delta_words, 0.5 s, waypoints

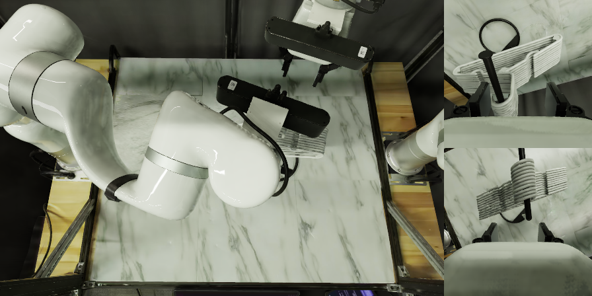R 174 570 371, -9 96 -27, -93 2 38, 59. L 63 579 196, 13 91 38, -92 -3 38, 59. Camera 970, 1 94 34, 100 -1 0

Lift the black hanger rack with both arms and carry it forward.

R left 21 down 6 away 6 tipnear 1 ccw 6 tipleft 2 close 3 L right 35 down 9 near 17 tipaway 2 ccw 7 tipright 2 close 3
